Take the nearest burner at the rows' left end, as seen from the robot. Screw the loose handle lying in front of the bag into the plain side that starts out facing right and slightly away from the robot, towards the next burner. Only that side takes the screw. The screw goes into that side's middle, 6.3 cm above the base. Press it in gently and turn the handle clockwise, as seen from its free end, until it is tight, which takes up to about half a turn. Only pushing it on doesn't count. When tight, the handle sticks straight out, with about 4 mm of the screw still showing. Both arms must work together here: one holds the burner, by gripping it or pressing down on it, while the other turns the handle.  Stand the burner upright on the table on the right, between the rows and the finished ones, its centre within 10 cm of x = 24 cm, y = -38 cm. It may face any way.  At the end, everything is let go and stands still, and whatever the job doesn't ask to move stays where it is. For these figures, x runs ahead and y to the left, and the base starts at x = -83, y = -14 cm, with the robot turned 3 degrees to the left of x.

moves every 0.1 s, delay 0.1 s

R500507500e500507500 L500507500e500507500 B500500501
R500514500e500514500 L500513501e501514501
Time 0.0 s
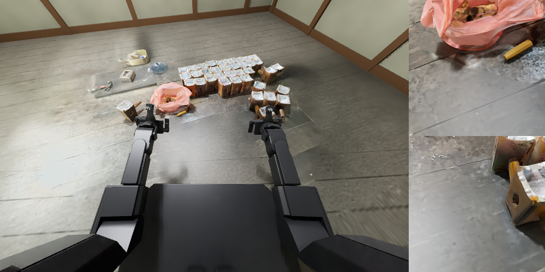C560 R574631348510554583599488496099e578608231 L437630349490552585599515502099e432608231

R500521500e500520500 L500520501e501521501
R500527500e500526500 L500526500e501526500
R500531500e500530501 L500531500e500531500
R500535500e500534500 L500534500e500534500
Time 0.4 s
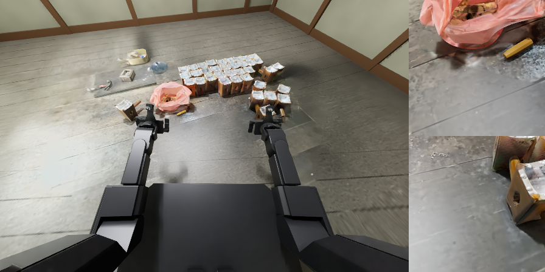C560 R574631348510554583599488496099e578608231 L437630349490552585599515502099e432607231

R499532500e500532501 L500532500e500532501
R500530499e500530501 L499529499e500530501
R499525500e500528500 L499524500e500528501
R499523501e500526501 L500522501e500526501
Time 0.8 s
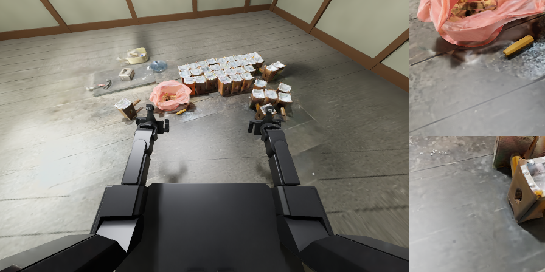C560 R574632348510554584599488496099e578608231 L437630349490552585599515502099e432607231

R499521501e500524500 L501520501e500524501
R499520500e500522500 L500518501e500522500
R500519500e500520500 L501516501e500520500
R500517500e500518500 L501515501e501518500
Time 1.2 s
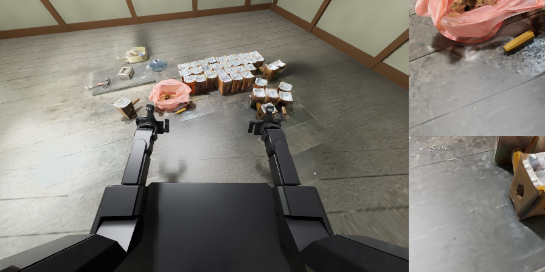C560 R574632348510554583599488496099e578608231 L437630349490552585599515502099e432607231

R500515500e500516500 L501513501e501516500
R499513501e500514500 L501511501e501514500
R499511501e500512501 L500509501e500512500
R500509500e500510500 L500507500e500510500
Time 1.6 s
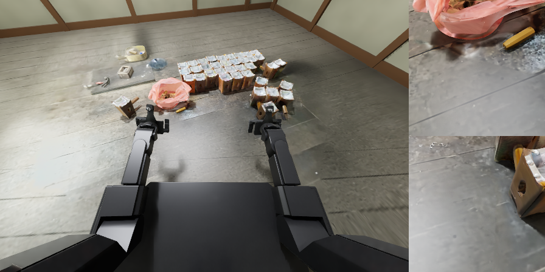C560 R574632348510554583599488496099e578607231 L437630349490552585599515502099e432607231

R500507500e500508500 L500505500e500508500
R499506500e500507500 L500504500e500507500
R500505500e501507500 L500504501e500507501
R499506500e500507500 L501504501e500507501
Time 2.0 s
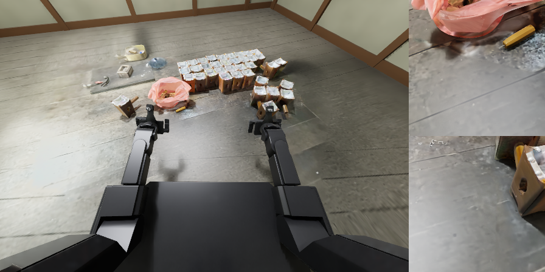C560 R574632348510554583599488496099e578607231 L437630349490552585599515502099e432607231

R500506500e500507500 L500505500e500507500
R499504500e501506500 L500503500e500506500
R500504500e500505500 L500502501e500505500
R500503500e500504500 Le500504500
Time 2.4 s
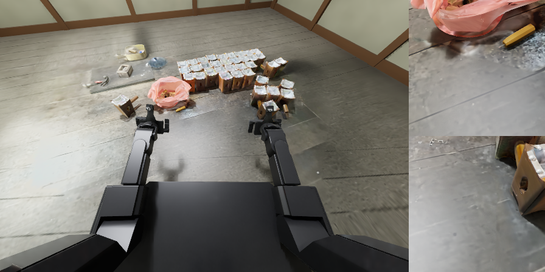C560 R574632348510554583599488496099e578607231 L437630349490552585599515502099e432607231

R500502500e500503500 Le500503500
R500502500e500503500 Le500503500
R500502500
R499502500
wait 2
B505502500
B509504500
B514506500
B517508500
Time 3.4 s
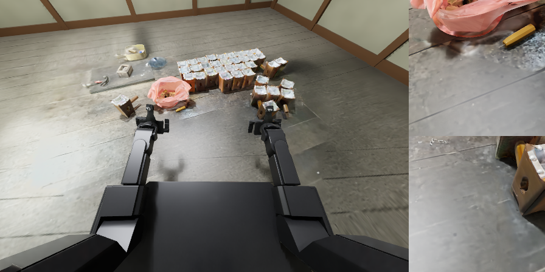C560 R574632348510554583599487496099e578608231 L437630349490552585599515502099e432607231

B519509500
B519510500
B519510500
B519510500
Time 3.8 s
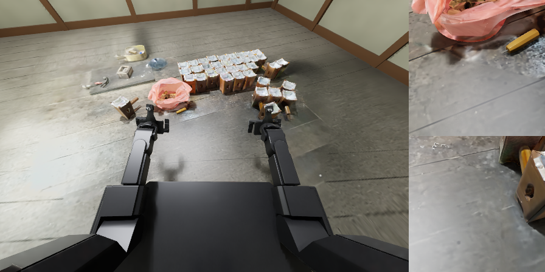C560 R573632348510554583599488496099e578608231 L437630349490552585599515502099e432607231

B519510500
B519510500
B519509500
B519509500
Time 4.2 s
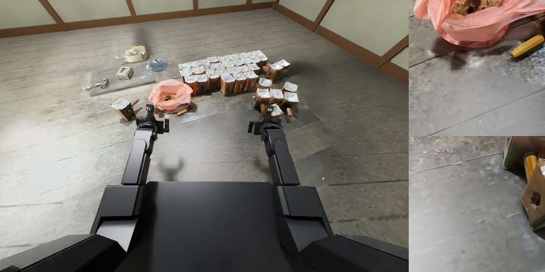C560 R573632348510554583599488496099e578608231 L437630349490552585599515502099e432607231

B519509500
B518509500
B518510500
B518510500
